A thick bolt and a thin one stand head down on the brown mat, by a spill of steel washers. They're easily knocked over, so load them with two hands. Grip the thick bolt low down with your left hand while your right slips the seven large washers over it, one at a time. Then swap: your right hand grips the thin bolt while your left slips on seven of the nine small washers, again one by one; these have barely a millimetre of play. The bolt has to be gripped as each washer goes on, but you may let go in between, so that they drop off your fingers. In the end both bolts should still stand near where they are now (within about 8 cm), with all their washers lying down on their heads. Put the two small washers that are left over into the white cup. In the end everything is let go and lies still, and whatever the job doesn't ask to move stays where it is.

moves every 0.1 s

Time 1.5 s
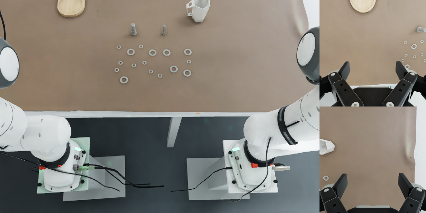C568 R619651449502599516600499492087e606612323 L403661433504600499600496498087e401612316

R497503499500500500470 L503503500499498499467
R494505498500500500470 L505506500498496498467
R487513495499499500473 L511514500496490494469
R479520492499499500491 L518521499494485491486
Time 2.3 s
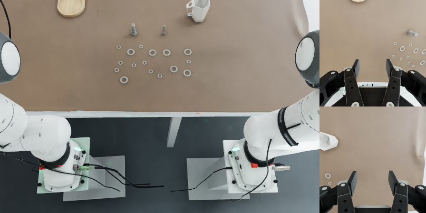C568 R609662447501599512600500495058e604611320 L410670433516598491597486519055e400613320

R470527477 L517519501494484490500
R469528477500500499500 L517519501494484490500
R468530477 L518520501495484489500
R467531478500499499500 L518520502495483489500
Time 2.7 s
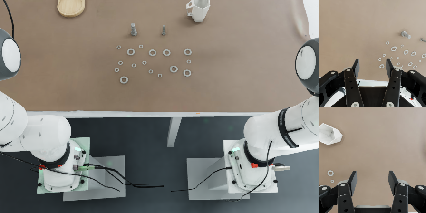C568 R599672443500600510600500497058e603610316 L415676433527596488592479534055e400613322

R469530479 L517520502495483490500
R470530479501499499500 L517520502495483490500
R470530479501500499500 L518520502494483490500
R470530479501500499500 L518520502494483490500
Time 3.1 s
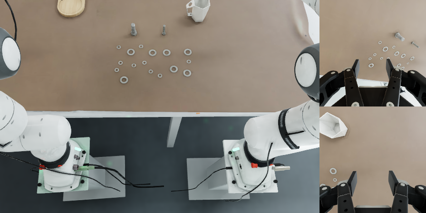C568 R590680439501600508600500499058e602610314 L419681433535593487585474547055e400613322

R469530479501500500500 L517520502494483489500
R469529479501499500500 L517520503495483489500
R470528480500499500500 L517520502495483490500
R469528480 L517520502494483490500
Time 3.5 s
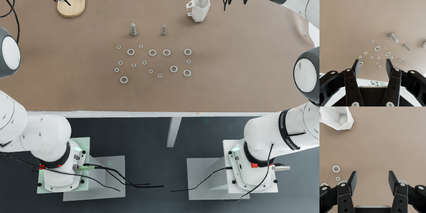C568 R579692434501600506600499501058e601610313 L424688433547587488573470562055e399613322

R468529481501500500500 L518520501494483490500
R468529481501500501500 L517519502494483490500
R468530481500500501500 L517520502494483490500
R468530482500500501500 L517519502494483490500
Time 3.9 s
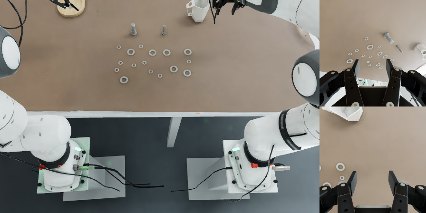C568 R569701429501600505600499503058e599610313 L429694433556582490560468574055e399613322

R468530484500500501500 L516519502494483490500
R466531485500499501500 L516519502494483490500
R465533487 L516519502494483490500
R465534488499500502500 L516519502494483490500
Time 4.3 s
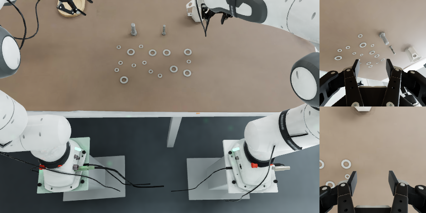C568 R560710424502600504600498505058e598610313 L434699433565576494545468583055e399613323

R465535489499500502500 L517520502493483490500
R465536489498500502500 L517520502493483490500
R464535490 L518520503493483491500
R464536490498500502500 L519521503493482491500
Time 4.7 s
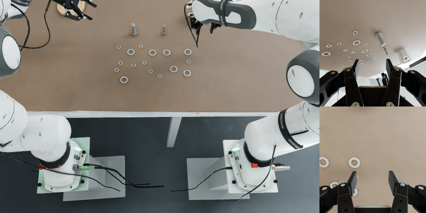C568 R552718420501600502600499506058e596611316 L437705433572570499531470590055e399613323

R463536490 L521522503493482490500
R468532491499500501500 L520519502493484491500
R473533493499500501500 L522522501492482490500
R478533495 L524524503492480489500
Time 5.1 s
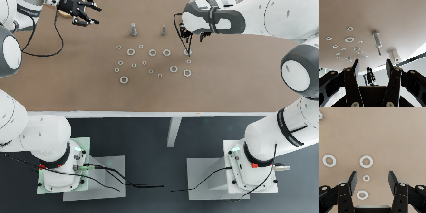C568 R541729416500600499600500507058e594612322 L443711434579561507511475596055e400614324

R485534498 L526528503491478488500
R489535500 L526531501490477488500
R494530502 L526532501489477488500
R497525503 L525532501489477488500
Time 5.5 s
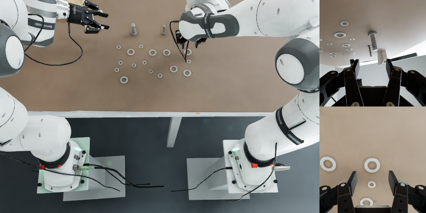C568 R538738415499600498600501507058e592614326 L450720434583551520486484598055e401614326

R498515503 L524532502490478488500
R499508503 L523532502490478488500
R499504503 L522531503493482491500
R499502503 L519529504495486494500
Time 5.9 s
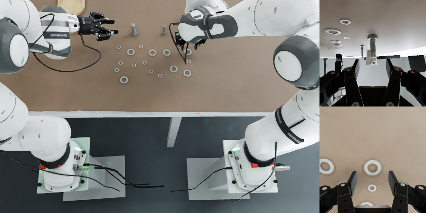C568 R538740415499600498600501507058e592614328 L457728434584543533465497593055e402615329

R499502503 L515523504497491496500
R499503502 L512519506499495498500
R500503501 L510516506500497500500
R500503500 L509514508
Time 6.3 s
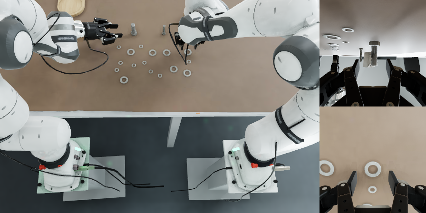C568 R538740415500600500600500507058e592614328 L460733434583542536460501592055e403617333

L509512509
L510511510
L508509509
L508509509
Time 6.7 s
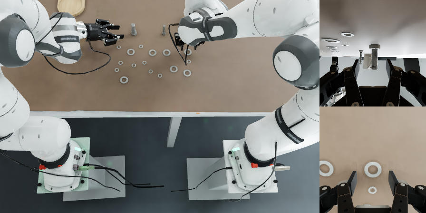C568 R538741415500600500600500507058e592614329 L462736435583542536460502592055e404618335

L509510509
L509510510
L508508509
L506506508
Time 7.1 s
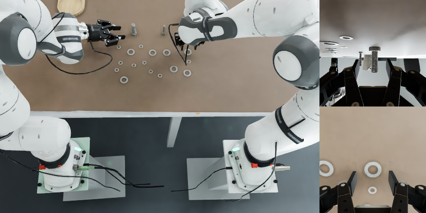C568 R538741415500600500600500507058e592614329 L463737435583542536460502592055e404619337

L505504508
L504503507
L504503507
L504503506
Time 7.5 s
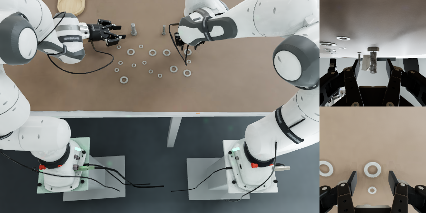C568 R538741415500600500600500507058e592614329 L464738436583542537459500591055e404619338

L503503504
L501502503
hold
hold
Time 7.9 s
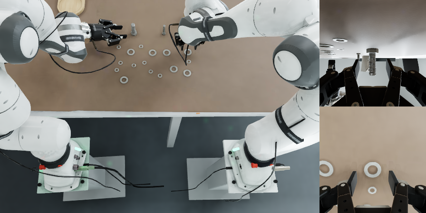C568 R538741415500600500600500507058e592614329 L464739437583543537459500591055e405620339

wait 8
R500501498 L502500500
R499504495 L505500502
R499508494 L512502504
R499512492 L518504506
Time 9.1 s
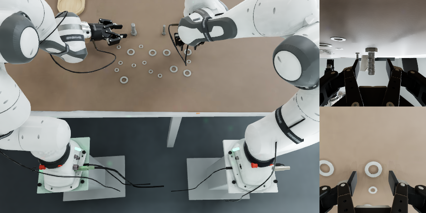C568 R537741415500600500600500507058e592614329 L465738438582542538458500591055e405620339

R500515493 L523507507
R501515494 L524509508
R501513496 L522511508
R501511498 L519511508
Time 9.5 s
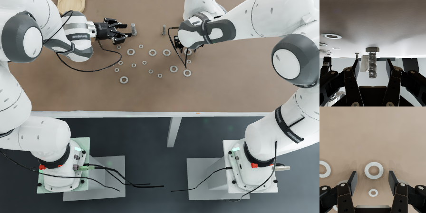C568 R537745414500600500600500507058e591615330 L470739440583542538458500591055e407621341

R502509499 L518512508
R502508500 L517511507
R502506499 L514509505
R503506500 L513508505
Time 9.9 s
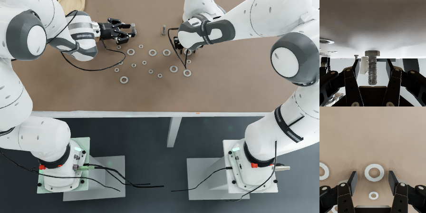C568 R537746414500600500600500508058e591615331 L474741441583542538459500591055e408623344

R503506501 L512507505
R503505501 L510506504
R503506501 L508505503
R503506501 L507504502
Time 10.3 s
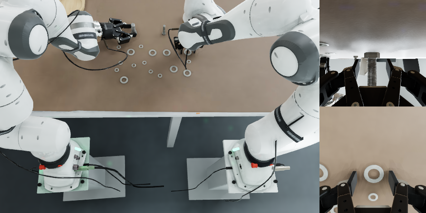C568 R537747414500600500600500508058e591616332 L475742442583542538459500591055e408623345

R503506501 L506503501
R503507502 L506503501
R503507502 L506503500
R503507503 L505503500
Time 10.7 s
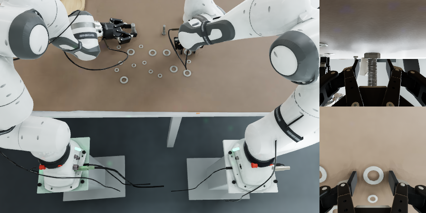C568 R537748415500600500600500508058e591616332 L476742442583542537459500591055e408624346

R503507503 L503502501
R503508503
R503508503
R503508503
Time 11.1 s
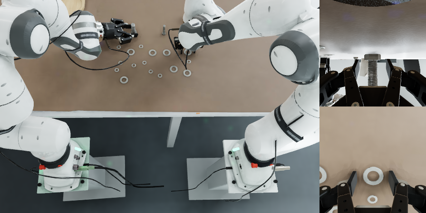C568 R538748415500600501600500507058e591616332 L477743442583542537459500591055e409624346

R503508502
R503508502
R503508502
R502508502
R502508501
R502508501
R501508500
R501508500
R501508500
R501508500
R501508499
R500504497 L499500499
R499499494
R499498494499499500460 L499500499500500500460
R499498494499499500460 L499500499500500500460
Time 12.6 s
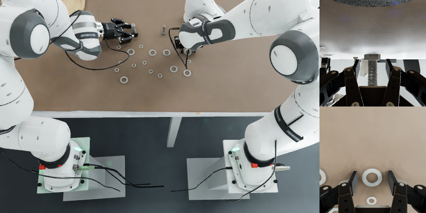C568 R538747416500600501600500507047e591616333 L477743443583542537459500591045e409624346

R500500500500500500460 L500500500500500500460
R500500500500500500462 L500500500500500500463
R499500499500500500465 L500500500500500500469
R499500499500500500465 L500500500500500500469
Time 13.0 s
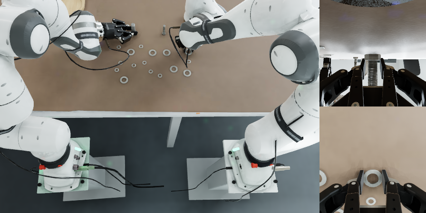C568 R538747417500600502600500507035e591616332 L477743443583542537459500591031e409624346

R499500499500500500465 L500500500500500500469
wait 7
R499496499 L500502500
R499492499 L500504500
R495482501 L500506500
R491471503500499501490 L500507500
R479465509499497503490 L500507500
R468461512498496505490 L500507500
R466464510497495506490 L500507500
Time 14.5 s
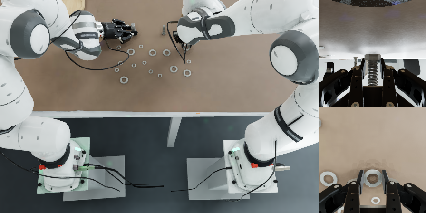C568 R534741421498600504600501507035e591616333 L477743443583542537459500591031e409624346

R459468510496494508490 L500507500
R455471511495492509490 L500507500
R453473512494492509490 L500507500
R450472514494491509490 L500507499
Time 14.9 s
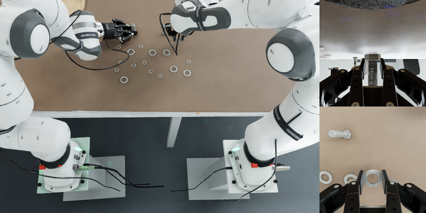C568 R524736426493600502599507512035e590618336 L476743443582542538459500591031e409624347

R448471514494491510490 L500507499
R448471514495491510490 L500507499
R448470514495491511490 L500507499
R447468513495491511490 L500507499
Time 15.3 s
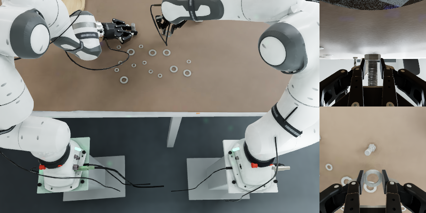C568 R512732432486599500598514517035e587622343 L477743443582542538459499591031e409624347

R448467512494491510490 L500507499
R447466512494490510490 L500507499
R445466513494490511490 L500507499
R445466512495490511490 L500507499
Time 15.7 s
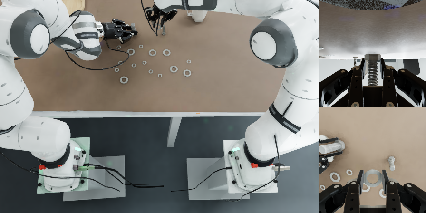C568 R502728437481598497596519521035e585626349 L477743443582542538459500591031e409624347

R445465512495490512490 L500507499
R445464512495490512490 L500507499
R452466508495490511490 L500507499
R455470505495491510490 L500507499
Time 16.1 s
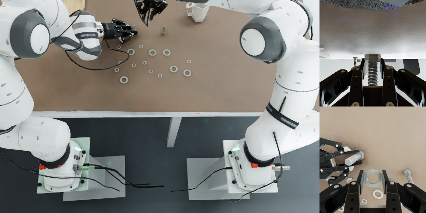C568 R489723444474596494593527525035e580634356 L477743443582542538459500591031e409624347

R456473503495491510490 L500507499
R460481497496492509490 L500507499
R465487493496493507490 L500507499
R473487490497493506490 L500507499
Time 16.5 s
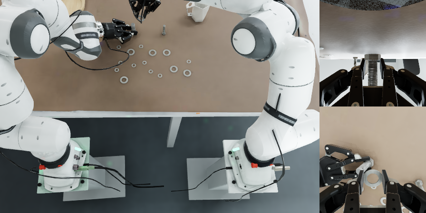C568 R482725446471595492591530527035e577640361 L477743443582542538459500591031e409624347

R477487488497494505490 L500507499
R481485488498494505490 L500507499
R482483489499494505490 L500507499
R482483489499495505490 L500507499
